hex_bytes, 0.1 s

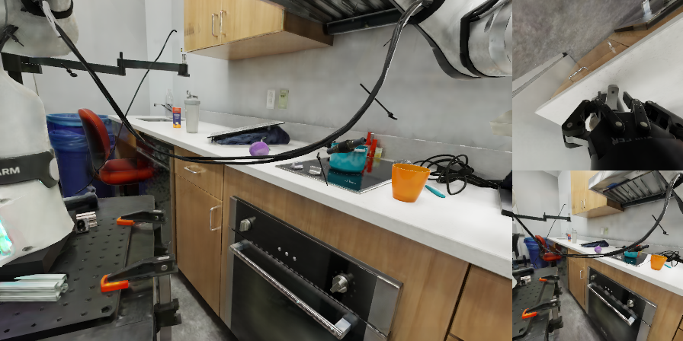R 469 136 306, 29 96 4, -9 -1 100, 55. Camera 201, 2 26 96, 100 -6 0

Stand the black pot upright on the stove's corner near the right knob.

8027FF809800800800609
